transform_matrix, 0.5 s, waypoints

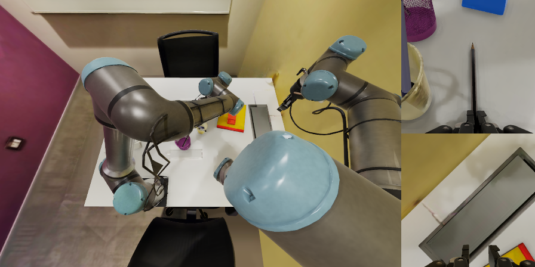R 419 -434 216, 0 0 -100, -72 69 0, 26. L 466 -4 15, -29 45 -85, 85 53 -1, 7. Camera 71 -14 764, 35 0 -94, 0 -100 0
right matrix: -0.692 -0.722 0.000 0.419 -0.722 0.692 -0.004 -0.434 0.003 -0.003 -1.000 0.216; gripper: 0.026
left matrix: -0.447 0.847 -0.288 0.466 0.717 0.532 0.450 -0.004 0.534 -0.005 -0.845 0.015; gripper: 0.007

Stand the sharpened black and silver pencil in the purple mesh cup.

right matrix: -0.691 -0.722 0.001 0.419 -0.722 0.691 -0.004 -0.434 0.002 -0.003 -1.000 0.216
left matrix: -0.448 0.847 -0.288 0.467 0.718 0.532 0.449 -0.004 0.533 -0.005 -0.846 0.040; gripper: 0.000
